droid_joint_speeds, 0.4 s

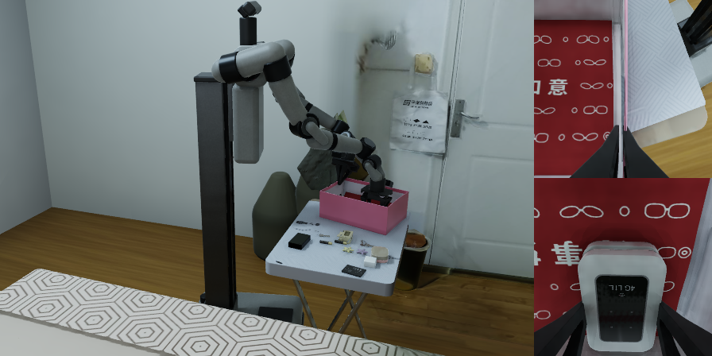R joints -14 -13 -31 -54 -58 58 -57, 505 -12 51, -1 0 -100, 87 -49 -1, 54. L joints -4 48 -26 -92 -20 -25 -76, 374 164 100, -28 -51 -82, -87 49 -1, 3. Torso joints 706. Base. Camera 302 -1827 837, -11 93 -34, 99 11 0

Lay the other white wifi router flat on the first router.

[0.02, -0.02, 0.04, 0.03, -0.01, 0.00, 0.02, 0.16, 0.00, 0.00, 0.00, 0.00, 0.00, 0.00, 0.00, 1.00, 0.000, 0.000, 0.000, 0.000]
